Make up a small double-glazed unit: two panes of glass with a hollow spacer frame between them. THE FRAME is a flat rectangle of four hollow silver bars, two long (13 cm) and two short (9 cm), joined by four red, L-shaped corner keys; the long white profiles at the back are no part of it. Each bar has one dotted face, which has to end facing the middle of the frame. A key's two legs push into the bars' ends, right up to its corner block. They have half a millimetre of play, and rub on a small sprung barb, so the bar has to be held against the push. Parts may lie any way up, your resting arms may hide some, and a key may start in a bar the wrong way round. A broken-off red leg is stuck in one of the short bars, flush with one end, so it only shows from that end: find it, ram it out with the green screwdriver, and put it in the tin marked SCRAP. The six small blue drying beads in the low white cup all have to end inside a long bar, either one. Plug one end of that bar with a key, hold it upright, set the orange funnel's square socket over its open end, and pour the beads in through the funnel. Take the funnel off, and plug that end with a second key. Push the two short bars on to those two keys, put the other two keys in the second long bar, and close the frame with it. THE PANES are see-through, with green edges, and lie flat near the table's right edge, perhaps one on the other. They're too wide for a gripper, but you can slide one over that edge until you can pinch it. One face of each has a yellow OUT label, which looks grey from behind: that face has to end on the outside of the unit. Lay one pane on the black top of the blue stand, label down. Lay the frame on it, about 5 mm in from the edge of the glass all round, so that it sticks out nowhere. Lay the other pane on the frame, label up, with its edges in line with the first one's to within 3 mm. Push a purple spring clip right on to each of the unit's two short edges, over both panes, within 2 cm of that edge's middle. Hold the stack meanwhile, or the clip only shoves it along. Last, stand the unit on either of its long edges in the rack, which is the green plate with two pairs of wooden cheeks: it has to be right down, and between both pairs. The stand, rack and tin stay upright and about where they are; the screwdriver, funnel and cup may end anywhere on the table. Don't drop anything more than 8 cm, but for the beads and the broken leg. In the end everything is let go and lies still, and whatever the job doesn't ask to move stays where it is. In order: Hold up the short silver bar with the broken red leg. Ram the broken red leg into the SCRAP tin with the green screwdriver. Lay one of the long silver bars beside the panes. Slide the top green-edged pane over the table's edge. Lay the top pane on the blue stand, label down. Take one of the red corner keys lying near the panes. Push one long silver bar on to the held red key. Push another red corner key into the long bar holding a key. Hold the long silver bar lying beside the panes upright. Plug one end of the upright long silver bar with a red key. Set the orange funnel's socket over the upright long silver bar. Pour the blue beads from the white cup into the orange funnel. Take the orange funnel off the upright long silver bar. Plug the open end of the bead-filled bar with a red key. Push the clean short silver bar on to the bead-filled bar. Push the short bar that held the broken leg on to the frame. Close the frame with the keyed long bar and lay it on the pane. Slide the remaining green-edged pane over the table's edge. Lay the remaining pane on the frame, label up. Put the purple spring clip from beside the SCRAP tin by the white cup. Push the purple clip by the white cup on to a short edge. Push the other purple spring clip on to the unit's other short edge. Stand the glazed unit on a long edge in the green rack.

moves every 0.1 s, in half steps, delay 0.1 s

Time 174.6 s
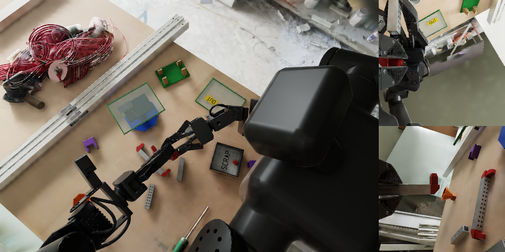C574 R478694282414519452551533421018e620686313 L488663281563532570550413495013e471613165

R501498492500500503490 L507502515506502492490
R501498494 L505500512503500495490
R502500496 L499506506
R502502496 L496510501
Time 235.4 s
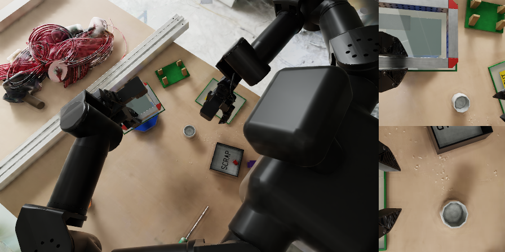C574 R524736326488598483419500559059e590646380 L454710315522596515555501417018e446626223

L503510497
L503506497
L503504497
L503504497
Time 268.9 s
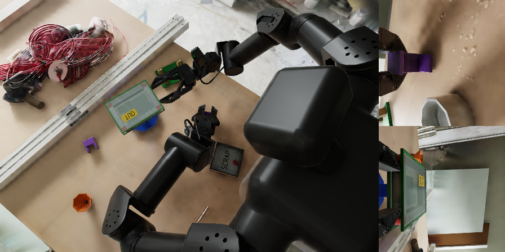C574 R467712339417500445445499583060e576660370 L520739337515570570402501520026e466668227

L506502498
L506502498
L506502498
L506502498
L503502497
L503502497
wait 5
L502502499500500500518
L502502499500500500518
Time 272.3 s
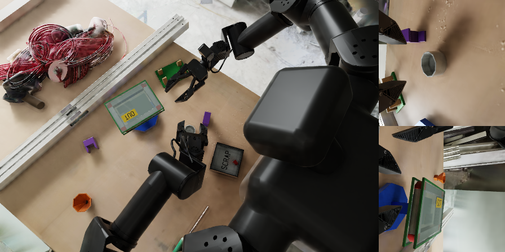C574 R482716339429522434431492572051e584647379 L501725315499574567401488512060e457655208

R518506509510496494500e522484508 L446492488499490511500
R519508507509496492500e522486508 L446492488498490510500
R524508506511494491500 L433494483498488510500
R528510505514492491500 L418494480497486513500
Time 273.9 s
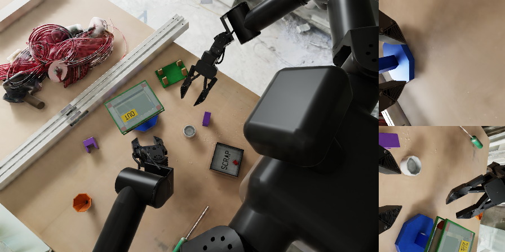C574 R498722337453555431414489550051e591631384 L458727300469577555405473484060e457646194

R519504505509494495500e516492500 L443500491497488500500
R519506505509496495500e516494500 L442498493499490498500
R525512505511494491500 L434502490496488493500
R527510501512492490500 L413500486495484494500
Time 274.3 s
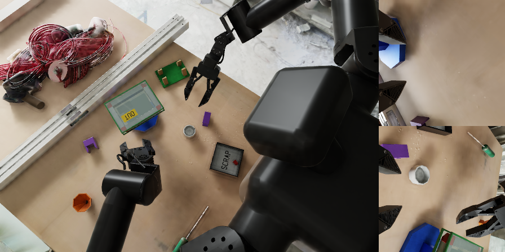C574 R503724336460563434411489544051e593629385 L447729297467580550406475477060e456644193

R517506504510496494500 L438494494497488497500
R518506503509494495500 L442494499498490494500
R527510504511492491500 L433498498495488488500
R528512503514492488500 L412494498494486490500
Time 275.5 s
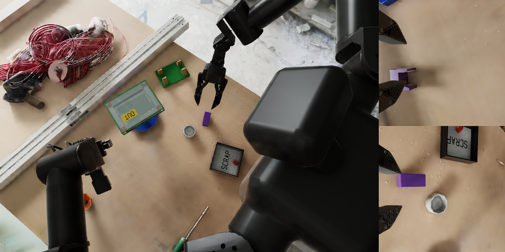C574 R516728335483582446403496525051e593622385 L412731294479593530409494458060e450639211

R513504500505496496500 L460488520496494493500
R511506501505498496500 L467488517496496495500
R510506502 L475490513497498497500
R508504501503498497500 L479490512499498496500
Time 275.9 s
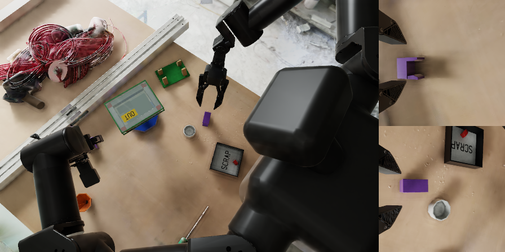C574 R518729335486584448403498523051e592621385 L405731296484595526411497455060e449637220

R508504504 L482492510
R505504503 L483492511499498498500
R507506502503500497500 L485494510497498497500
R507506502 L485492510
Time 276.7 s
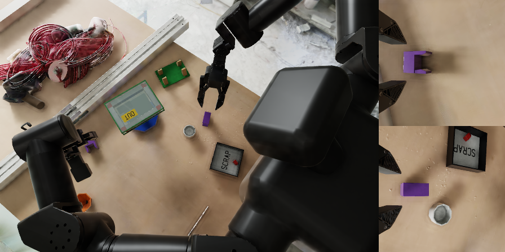C574 R519729334489586450402498520051e592621386 L400730299488597523412500453060e449635231

R504504505 L495494504
R504504505 L495494504
R504504505 L497496503
R504504505 L498496501
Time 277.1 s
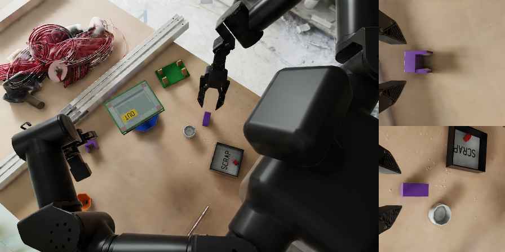C574 R520729334489586451402498520051e592621386 L400730299488596523412500453060e449635231

R504504505 L498496501
R504504505 L498496501
R501502504 L498496501
R500502503 L498496501
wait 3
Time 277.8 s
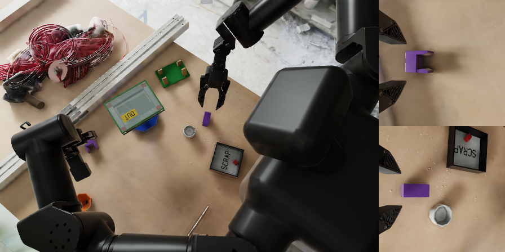C574 R520729334489586451402499520051e592621386 L400730299487596523412500453060e449635231

hold
R499512496 L498512504
R498522491502502499500 L497524505
R497536481 L499544508
R497544474500502500500 L502556509
R498540476 L504552507
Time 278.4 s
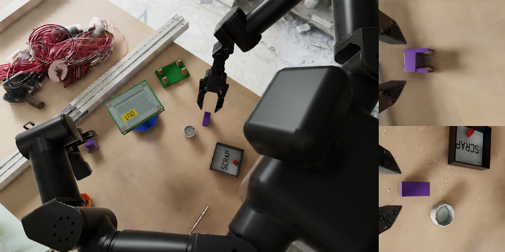C574 R519735332488587452402498522051e589623385 L399734301487596524412500453060e450636234

R501532479 L502542506
R497518487 L501526504
R498510491 L501516502
R497504497500500500460 L500508500499502498460
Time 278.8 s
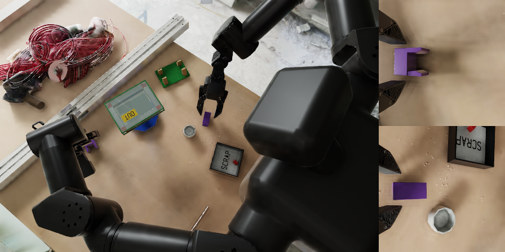C574 R519740329488587451402499522051e585626385 L399741302487596524412500453060e451639238

R499500498500500500460 L502506499499500498460
R497498500500500500460 L500502500500500500460
R499498498500500500475 L501502502500500500460
R499498498500500500475 L501502502500500500460
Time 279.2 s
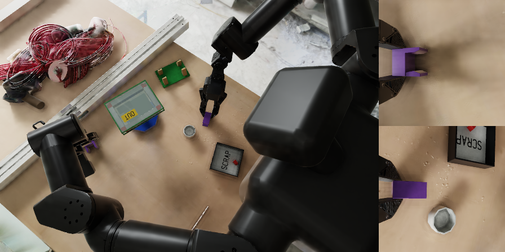C574 R519741329488587452403499522026e585626385 L399741302488597523412500453042e452639239

R497498500500498500475 L500502500500500500460
R497482500 L501484502
R496464498 L501466502
R496452498e528486503 L497454503
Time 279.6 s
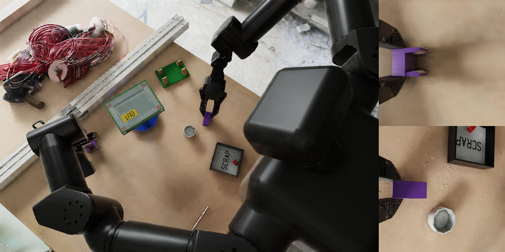C574 R519739329489587452402500522026e586625385 L399740302489597523412501453042e451639239

R496450498e531488503 L496452501
R496468498 L497472503
R496486498 L497488503
R497496500
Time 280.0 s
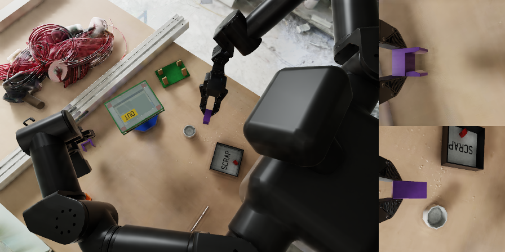C574 R519732329489587452402499522026e590623385 L399733302488597523412501453042e450635236

R499496498
R499496498
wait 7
R497500500500502500490 L501498502504496499490
R496498501 L504496502509494498490
R491496505501506502490 L506494501519486495490
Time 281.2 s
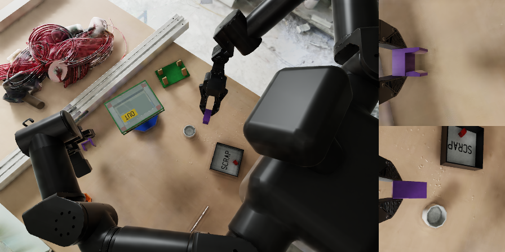C574 R519732329488587451402499522026e590623385 L399732302488596524412501452042e450635236

R488496507501508502490 L509494498526480494490
R485492510500510503490 L506494492530476493490
R482492510500512503490 L511496491529476491490
R477490514500514503490 L512496490529476491490
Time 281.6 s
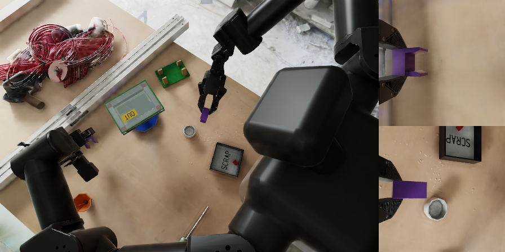C574 R517731330485587452404498527026e591623385 L400729304488591540419514443042e449639222

R475488513500514503490 L512496493529478491490
R473486517503516503490 L512498490529476491490
R474486516503518503490 L514496491529476491490
R473486515500516503490 L517498489529478491490
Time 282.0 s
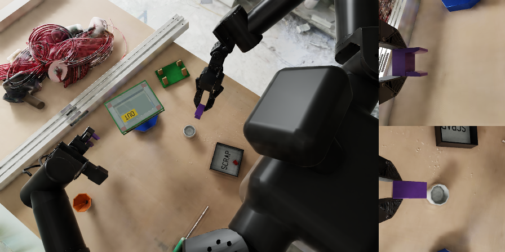C574 R511728333478587455408497539026e592622385 L402726305483579559432534435042e453644205

R473486515500516503490 L515500490529476491490
R471488519500518503490 L518500490528476490490
R471486519500518503490 L521502491528478490490
R471486519501516502490 L516500492529478491490
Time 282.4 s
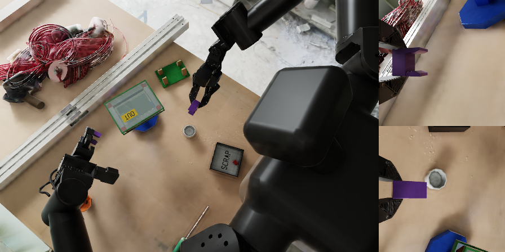C574 R506725336471586458413495550026e592622385 L404722305476565572446552434042e458647193

R471486519501516502490 L519502492529478491490
R469484516501516502490e500508500 L520502493528478490490
R469486516500516500490e497510500 L520502493528478490490
R469486513498516501490 L519498495529478491490
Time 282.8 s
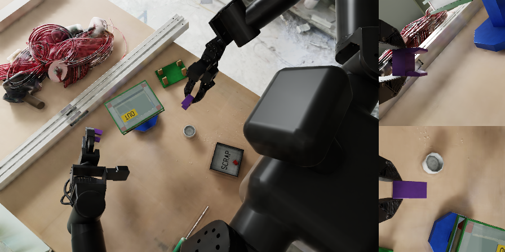C574 R500722340466586462420495560026e592622385 L406720305467550580460569440042e463650186

R469488518500518500490 L520500496529478491490
R469486518500516500490 L520500496529478488490
R467484520500516500490 L523500499529478488490
R464484522500516500490 L521498501531476490490
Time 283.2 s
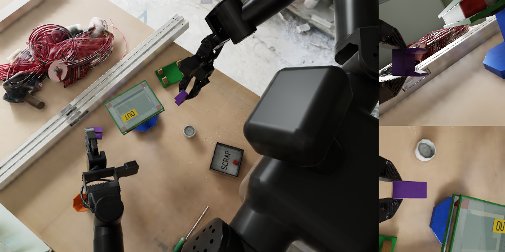C574 R495720343462586466428496569026e590622385 L407717305455534583473583452042e468655183

R463484521500516500490 L523498502531478490490e540548501
R463484521499516498490 L523498502531478490490
R463484518499514498490 L519496497531476490490
R463486515500512500490 L521498501531478490490
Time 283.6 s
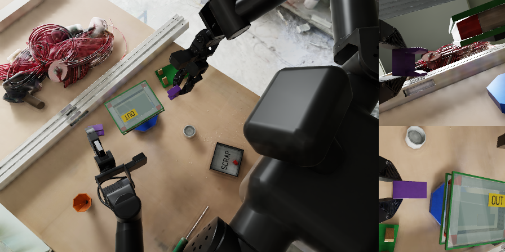C574 R489717347460586469436498577026e587621385 L409714305444519581483592466042e474662183

R466488510500510500490 L520494502531478490490
R471492506502508499490 L518494503531476490490
R473494502502506499490 L518492503532476489490
R479496499e485512497 L521496506524482491490
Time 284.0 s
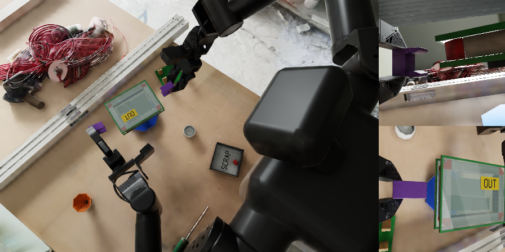C574 R483715349458586472442498582026e583621385 L412712305431504572494599488042e483672186

R486498499e492512499 L520500509515490496490
R492502496 L518498509512494498490
R495502497 L512500505509494498490
R494502499 L511502504503496497490
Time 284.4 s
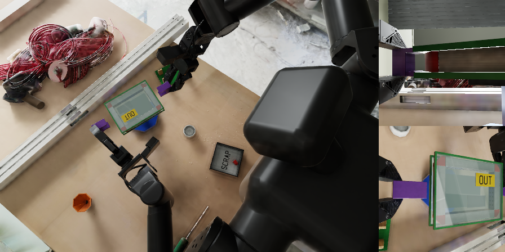C574 R480714348458586472443498582026e581622385 L415711306426499567497600499042e488678190

R496502498 L512502505
R496502498 L514500507502498499490
R496502498 L514502507
R496502498 L509502505
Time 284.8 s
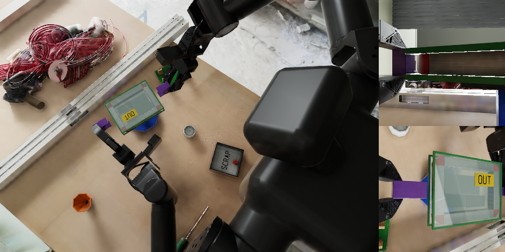C574 R480714348458586472443498582026e580622385 L417711307424499565498600500042e490679191

L504502502
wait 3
L504502502
hold
hold
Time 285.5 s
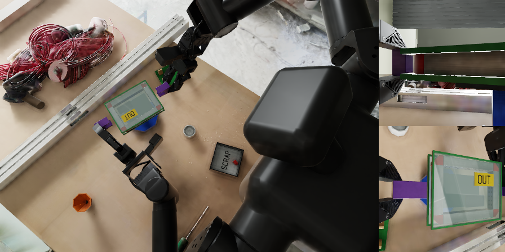C574 R479714348458586473443498582026e579622385 L417711308424499565499600500042e490680192

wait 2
R497500497 L504500502501500502490
R493500495 L508500504
R485500489 L516502510501498502490
R480500485 L520500515
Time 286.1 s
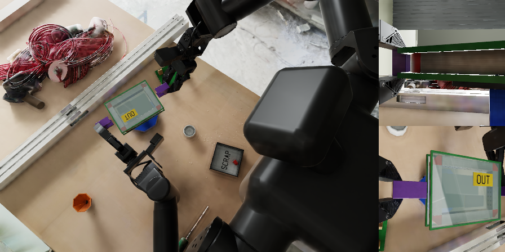C574 R479714347458586473443498582026e579622384 L418711308424498565498600501042e491680192

R479500484 L525500518
R478500487 L520498515
R485500492 L515498511
R487498490 L512496511
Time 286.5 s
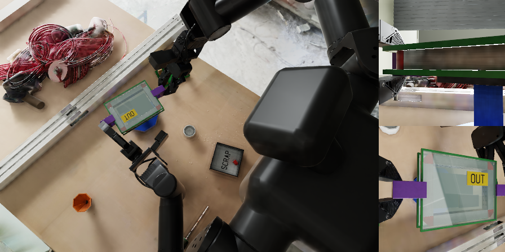C574 R475714345458587473443498582026e574623384 L422711310423498564497600500042e493682194

R487498487 L516496513
R486498486 L518496516
R484498484 L522496520
R490498485 L520496517
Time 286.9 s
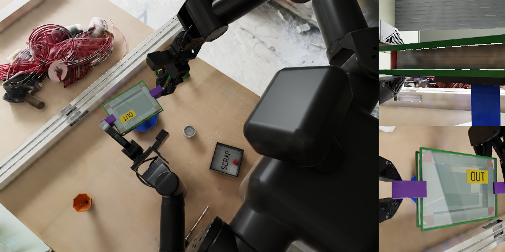C574 R473714345458587473444498582026e572623383 L422711310423498563497600500042e493682195

R490496485 L514496514
R487496482 L520496517
R489496483 L520496517
R492496484 L521496519
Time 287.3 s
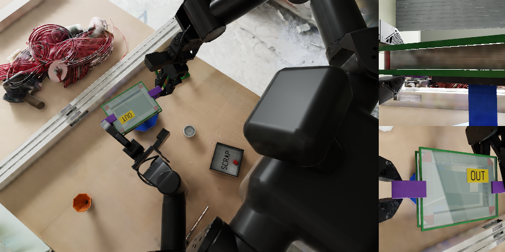C574 R472715344458587474444498583026e571623383 L423711311422498563497600500042e494683196

R495496491 L517496514
R496496493 L513496513
R495496494 L512496511
R495496494 L509496508
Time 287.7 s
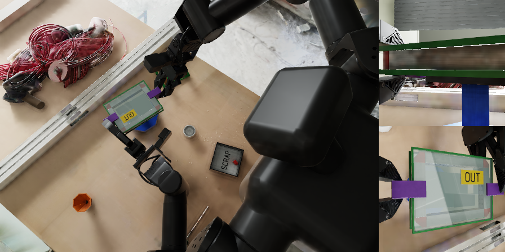C574 R471714343458587473443498582026e570623382 L425711312423498563497600500042e494683196

R496496495 L509496508
R498496494 L509496508
R498496494 L508496509
R496496495 L508496509
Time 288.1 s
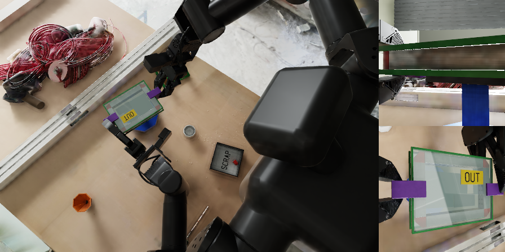C574 R471714343458587473443498582026e570623382 L425711312423498563497600500042e494683196

R496496495 L506496508
R496496495 L506496508
R498496494 L506496508
R498496494 L506496508
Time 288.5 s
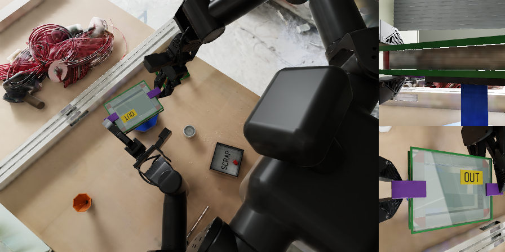C574 R471714343458587473443498582026e570623382 L425711312423498564497600500042e494683196

R496498495 L506496508
R496498495 L506496508
R498496494 L506496508
R498496494 L506496508
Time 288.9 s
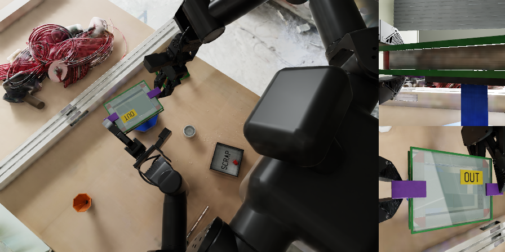C574 R471714343458587473443498582026e570623382 L425711312423498564497600500042e494683196

R496498495 L506496508
R496498495 L508496506
R498496494 L508496506
R498496494 L506496508
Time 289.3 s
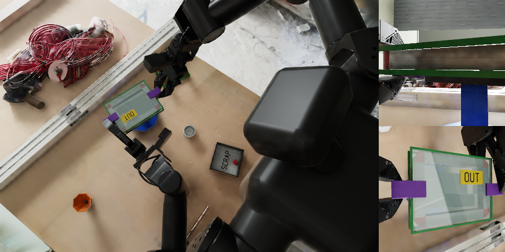C574 R471714343458587473443498582026e570623382 L425711312423498564497600500042e494683196

R496498495 L506496508
R496498495 L506496508
R498496494 L508496506
R498496494 L508496506
R496498495 L506496508
R496498495 L506496508
R497498497 L504498505
R500500500500500500490 L500500500
R500500500500500500523 L500500500500500500522
R500500500500500500523 L500500500500500500522
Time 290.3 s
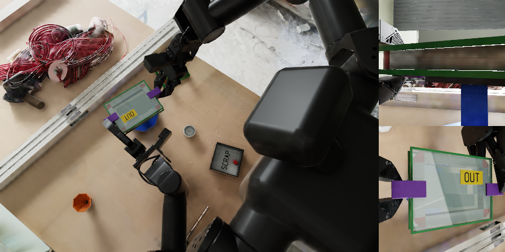C574 R471714343458587473443498582026e570623382 L425711312423498564497600501042e494683196

R500500500500500500521 L500500500500500500520
R500500500500500500509 L492502494500498500510
L492504494
L491504492
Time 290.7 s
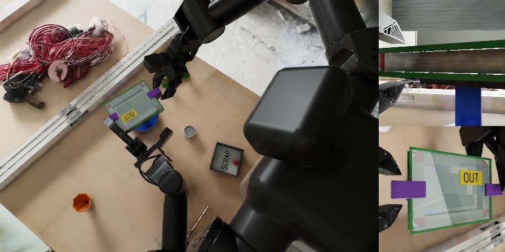C574 R471714342458587473443498582047e570623382 L426711313424497565497600502062e494683196

L491504492
L491504492
R507488505 L494504490
R512476508 L495504488
R526454515501500502500 L497504484
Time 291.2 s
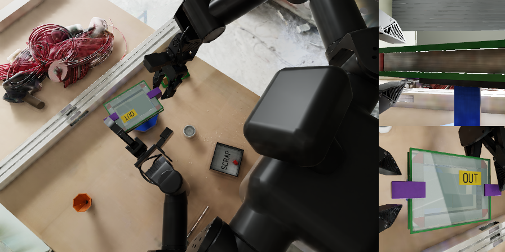C574 R472713343458587473443498582047e571622383 L427711313424497565497600502062e494683196

R533438517504498505500 L500504482
R520456512 L497504484
R519474497509496511500 L502504480
R525482487515492518500 L506504476
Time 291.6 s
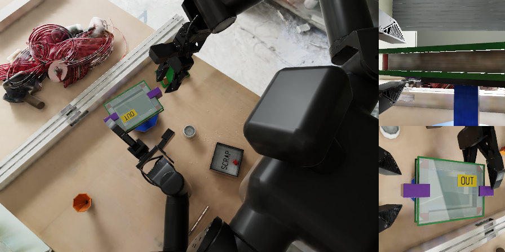C574 R476704345456586475442494581047e578618384 L428711312424497565498600502062e495683195

R528488477520488525507 L510506471
R525498471522486526507 L510506468
R526504465522486526505e545530501 L505504462
R523508468522488526500e541534499 L499502459
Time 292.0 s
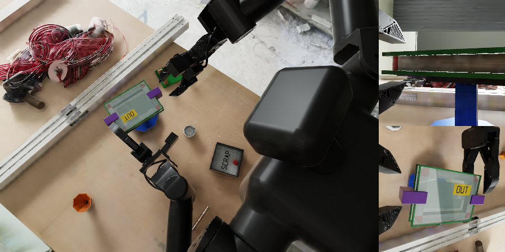C574 R479702342442580484439471574053e586620385 L432711308424497565498600502062e496682191

R519508466520488527500 L490502456
R517510465520488527500 L486502455
R516514463520488527500 L477498454
R512514459520488527500 L473498452
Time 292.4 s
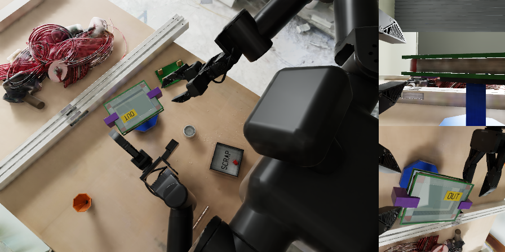C574 R480701337426567492443445562053e592625385 L431710302424497565498600502062e496679185

R509516458520490527500 L469496450
R506518454522490526500 L467496452
R502522452520492525500 L467496452
R496520449522492526500e464558485 L467496452
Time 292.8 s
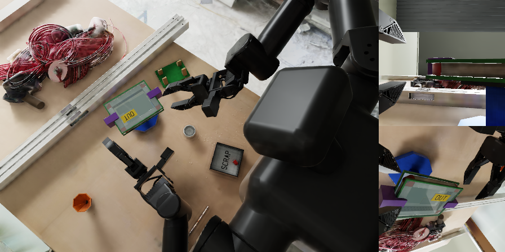C574 R479702330413550497455424547053e589632384 L427709294424497565498600502062e495674179

R491522448523494528500e456568479 L467496452
R489526449522496526500 L466494450
R485528448523496525500 L467494452
R480526451525498526500 L469496453
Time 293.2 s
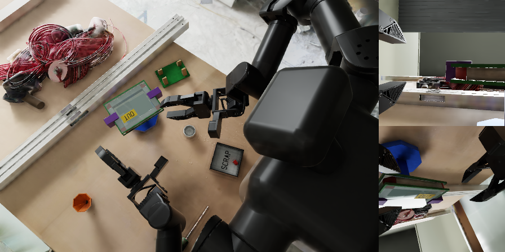C574 R476704321404530501472409531053e580644379 L423707286424497565498600502062e493669174

R477526457525502524500 L472496461e501478479
R479526465524504519500 L476498465e502484483
R484518474516502513500 L483500473
R484516487513504510500 L485502479
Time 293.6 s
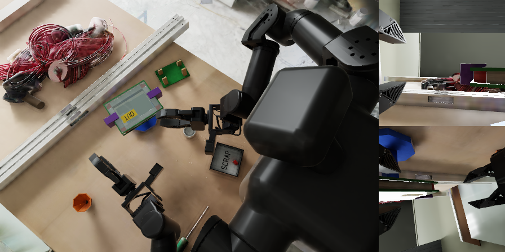C574 R471707314401513506488402515053e569657370 L419706280424497565498600502062e492665170

R483514496515506511500e489538468 L486500483
R485512494512504511500e493534470 L486498486
R489512496509504508500 L486498486
R489508499509504505500 L487500487
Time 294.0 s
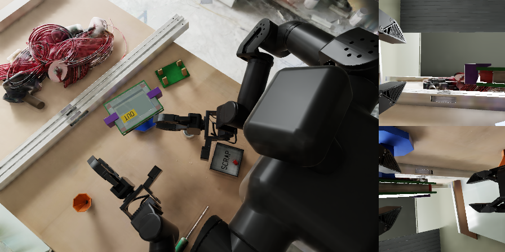C574 R468709313401504509496400506053e566663364 L418706279424497565498600502062e492664169

R490506501507502505500 L490500488
R491504502507502505500 L490500488
R491506502507504505500 L488500489
R492506499505502503500 L488500489
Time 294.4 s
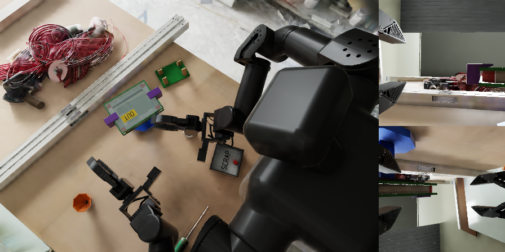C574 R465711313401500511500400501053e565665361 L418706278424497565498600502062e491663169

R496504501 L490500491
L490500491
L490500491
L491500492
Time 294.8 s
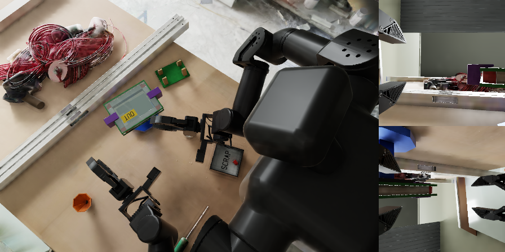C574 R465711313401499512501400499053e564666360 L417706277424497565498600502062e491663168

L491500492
L491500492
L491500492
L491500492
L491500492
L492500494
L495502497
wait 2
